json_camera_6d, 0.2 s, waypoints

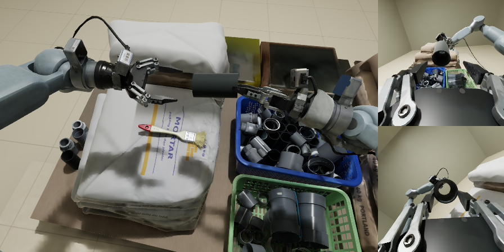R 112 -90 533, -94 -31 12, 21 -28 94, 56. L -27 -98 543, 99 13 -2, -12 87 -47, 86. Camera 1036, 0 -54 -84
{"right": {"position": [0.112, -0.090, 0.533], "rotation": [0.256, -0.909, -0.330, 0.207, -0.282, 0.937], "gripper": 0.056}, "left": {"position": [-0.027, -0.098, 0.543], "rotation": [0.049, -0.472, -0.880, -0.124, 0.871, -0.475], "gripper": 0.086}}

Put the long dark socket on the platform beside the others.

{"right": {"position": [0.107, -0.090, 0.522], "rotation": [0.267, -0.907, -0.325, 0.188, -0.282, 0.941], "gripper": 0.014}, "left": {"position": [-0.018, -0.100, 0.538], "rotation": [0.031, -0.462, -0.886, -0.138, 0.876, -0.462], "gripper": 0.086}}
